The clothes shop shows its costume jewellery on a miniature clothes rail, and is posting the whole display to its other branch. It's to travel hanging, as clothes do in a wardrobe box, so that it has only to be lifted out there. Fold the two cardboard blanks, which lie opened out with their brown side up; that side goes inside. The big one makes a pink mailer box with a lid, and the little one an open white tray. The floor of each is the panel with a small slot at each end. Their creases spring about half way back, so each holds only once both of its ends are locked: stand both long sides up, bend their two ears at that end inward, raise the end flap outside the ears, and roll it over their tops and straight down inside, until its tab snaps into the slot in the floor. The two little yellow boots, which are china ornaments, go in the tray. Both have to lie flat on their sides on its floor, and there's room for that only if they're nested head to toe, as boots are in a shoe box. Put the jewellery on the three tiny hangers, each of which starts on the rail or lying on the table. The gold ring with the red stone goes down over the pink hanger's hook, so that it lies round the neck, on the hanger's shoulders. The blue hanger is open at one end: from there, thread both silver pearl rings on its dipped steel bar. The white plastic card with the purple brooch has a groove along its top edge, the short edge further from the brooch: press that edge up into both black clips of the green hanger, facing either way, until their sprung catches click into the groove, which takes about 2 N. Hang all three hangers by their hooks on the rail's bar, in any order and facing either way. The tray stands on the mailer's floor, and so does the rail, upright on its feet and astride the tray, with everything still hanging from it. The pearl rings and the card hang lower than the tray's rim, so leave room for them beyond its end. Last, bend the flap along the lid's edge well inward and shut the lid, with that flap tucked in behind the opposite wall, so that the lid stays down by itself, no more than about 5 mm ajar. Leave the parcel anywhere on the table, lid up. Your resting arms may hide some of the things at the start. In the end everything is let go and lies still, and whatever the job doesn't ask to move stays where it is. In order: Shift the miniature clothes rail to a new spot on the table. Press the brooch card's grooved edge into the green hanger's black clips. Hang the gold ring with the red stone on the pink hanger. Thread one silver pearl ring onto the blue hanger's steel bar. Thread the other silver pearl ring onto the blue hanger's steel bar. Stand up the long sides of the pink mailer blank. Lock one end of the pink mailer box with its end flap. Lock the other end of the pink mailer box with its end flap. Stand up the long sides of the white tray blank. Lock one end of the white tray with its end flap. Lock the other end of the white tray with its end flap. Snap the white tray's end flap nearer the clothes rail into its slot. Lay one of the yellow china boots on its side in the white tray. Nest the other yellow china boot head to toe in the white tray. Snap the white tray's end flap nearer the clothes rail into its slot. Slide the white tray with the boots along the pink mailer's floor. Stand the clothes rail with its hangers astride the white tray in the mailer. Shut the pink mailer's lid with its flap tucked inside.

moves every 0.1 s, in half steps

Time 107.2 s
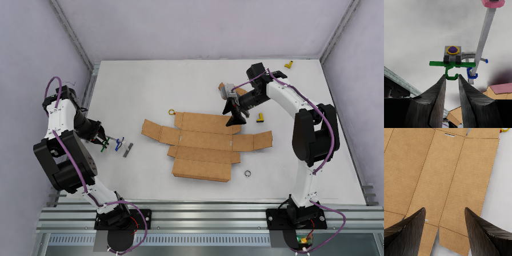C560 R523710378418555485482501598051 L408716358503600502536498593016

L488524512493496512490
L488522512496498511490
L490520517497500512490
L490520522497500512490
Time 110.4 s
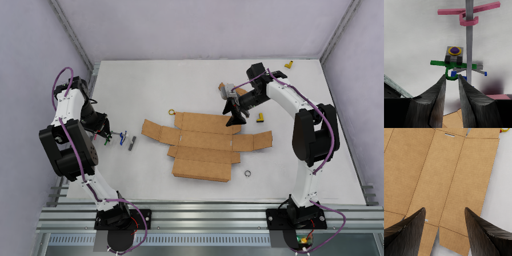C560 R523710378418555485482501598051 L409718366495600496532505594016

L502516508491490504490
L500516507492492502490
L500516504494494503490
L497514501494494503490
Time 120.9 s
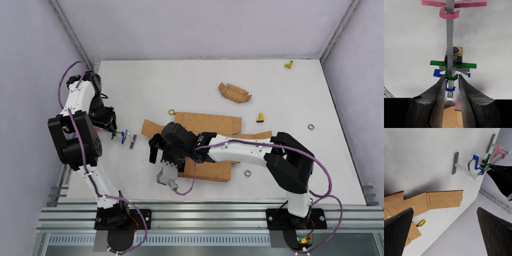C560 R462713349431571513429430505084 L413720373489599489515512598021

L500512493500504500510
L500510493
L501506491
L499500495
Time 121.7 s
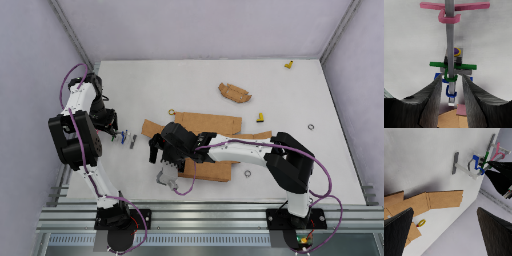C560 R462713349431571513429430505084 L413722372489599489517513598026

L500494500
L498494499
hold
hold
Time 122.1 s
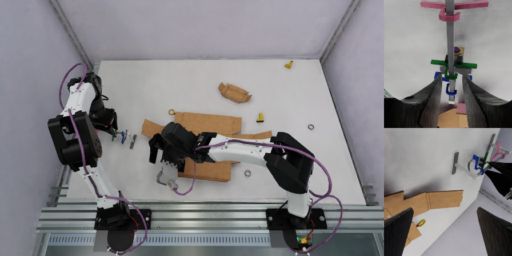C560 R462713349431571513429430505084 L413722373489599490517512598026

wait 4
L502482501
L503464502
L503444502
L503430506
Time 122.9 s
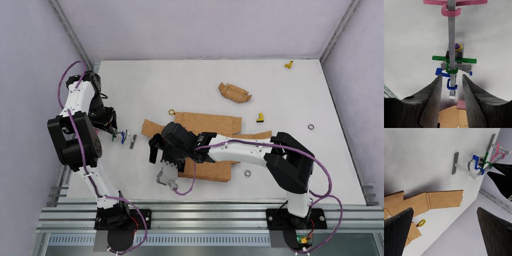C560 R462713349431571513429430505084 L413718373489599490517512598026

L504444505
L505464496
L507482492
L505488496
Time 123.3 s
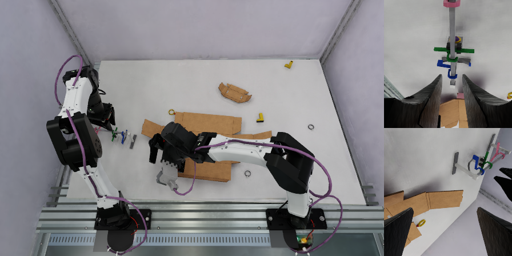C560 R462713349431571513429430505084 L413714373489599490517512598026

L504488500
L503488502
L502488504
L501492505
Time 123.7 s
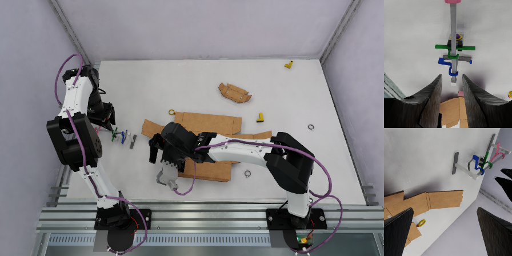C560 R462713349431571513429430505084 L414712373489599489518513598026

L501496503
hold
hold
hold
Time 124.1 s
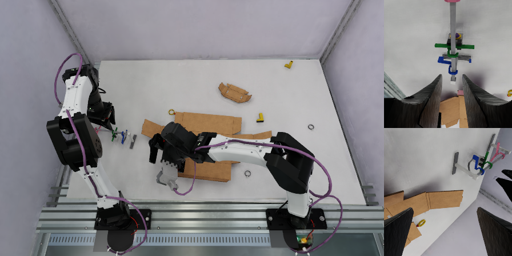C560 R462713349431571513429430505084 L414712373489599489517512598026

hold
hold
hold
L501468503
L503434502
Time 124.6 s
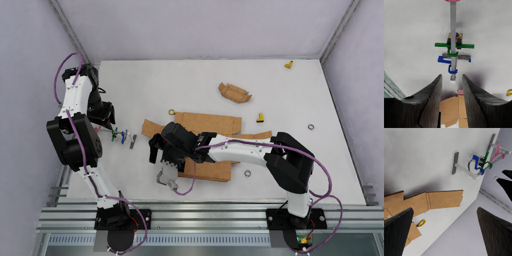C560 R462713349431571513429430505084 L414710374489599490517511598026

L515436514503526490500
L529462517503552479500
L545504517501576470500
L555524525502592464500
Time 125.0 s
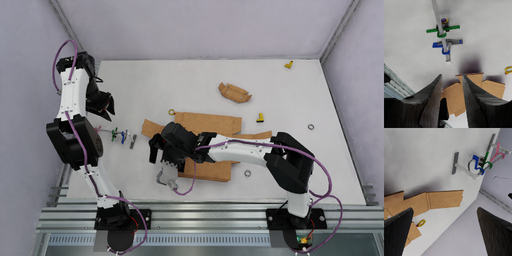C560 R462713349431571513429430505084 L417701377494600498535504594026

L559532534506600462506
L559528546513604461506
L557528549524606463507
L559530550530606464500
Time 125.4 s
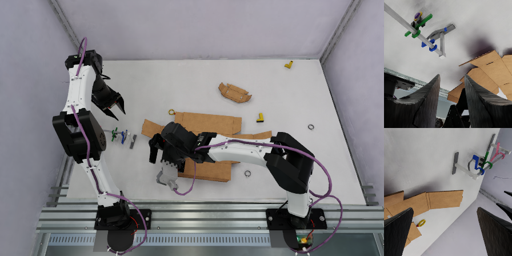C560 R462713349431571513429430505084 L424704380508600499568495573032

L559532553536604466505
L560534556541604466500
L561538559544604465505
L562540560545604463500
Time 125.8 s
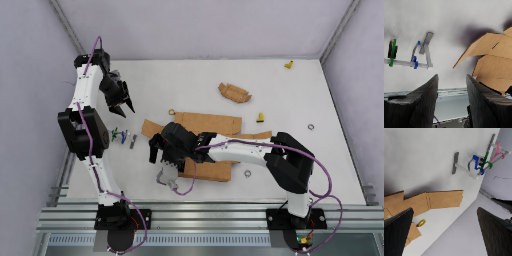C560 R462713349431571513429430505084 L433706385524597506591475534037

L563540558550602466500
L565538559557598466500
L567536560563596467500
L570540555564596466500
